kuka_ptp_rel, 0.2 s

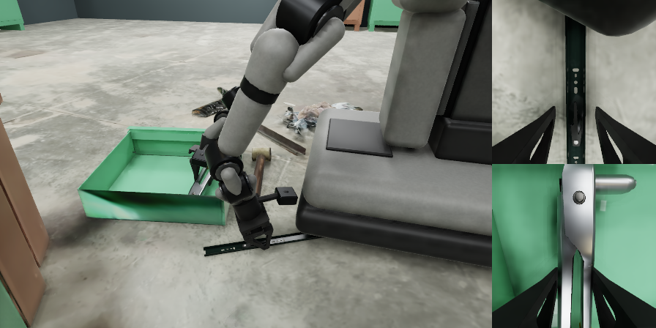R joints -29 -8 -53 -42 -32 20 -41, 488 76 41, 15 27 -95, 98 10 18, 40. L joints -51 25 -112 -42 -28 -42 -16, 270 244 20, -31 -18 -94, -46 89 -2, 49. Camera 153 797 543, 24 -83 -50, -96 -27 0

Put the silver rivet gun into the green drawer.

R: PTP_REL {A1 0.96, A2 -2.54, A3 3.48, A4 4.39, A5 -3.89, A6 -2.53, A7 0.53}
R: GRIP(0.0)
L: PTP_REL {A1 1.45, A2 0.03, A3 2.56, A4 1.01, A5 -1.99, A6 -0.50, A7 -0.54}
L: GRIP(49.9)
